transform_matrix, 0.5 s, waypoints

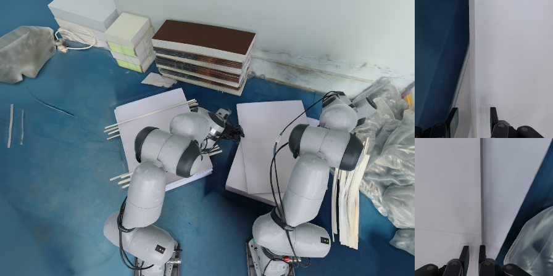R 519 -568 76, -2 35 -94, 2 -93 -35, 16. L 550 -160 68, 2 -71 -71, 2 -71 71, 41. Camera -86 21 1237, 47 0 -88, -1 -100 -1
right matrix: 0.999 0.025 -0.024 0.519 0.032 -0.935 0.354 -0.568 -0.014 -0.354 -0.935 0.076; gripper: 0.016
left matrix: 1.000 0.016 0.023 0.550 0.027 -0.708 -0.706 -0.160 0.005 0.706 -0.708 0.068; gripper: 0.041

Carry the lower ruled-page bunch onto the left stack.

right matrix: 0.999 0.020 -0.026 0.521 0.029 -0.920 0.391 -0.518 -0.016 -0.391 -0.920 0.067
left matrix: 1.000 0.017 0.022 0.550 0.028 -0.707 -0.706 -0.160 0.004 0.707 -0.708 0.068
